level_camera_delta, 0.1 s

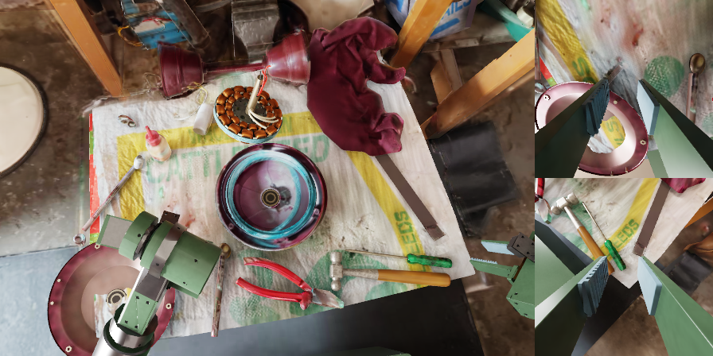R 387 614 92, -34 90 27, 62 0 78, 33. L -152 682 113, -11 99 12, 96 14 -22, 33. Camera 743, 4 94 34, 100 -4 0

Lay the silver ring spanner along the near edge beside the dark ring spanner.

R502501501500500500501 L461494535498507499499
